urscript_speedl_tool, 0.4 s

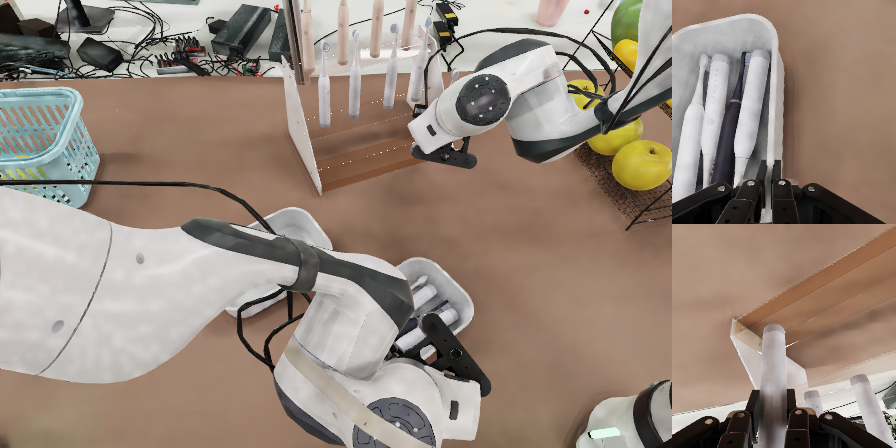R 225 619 739, 7 69 72, -98 -9 18, 24. L 120 707 227, 20 87 45, 58 26 -77, 8. Camera 769, 0 80 59, 100 0 0

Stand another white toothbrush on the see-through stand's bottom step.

speedl(in_tool([-0.008, 0.006, 0.073, 0.05, -0.07, -0.07]), a=5) # right
rq_move(255) # right
speedl(in_tool([0.000, 0.000, 0.000, 0.00, 0.00, 0.00]), a=5) # left
rq_move(255) # left
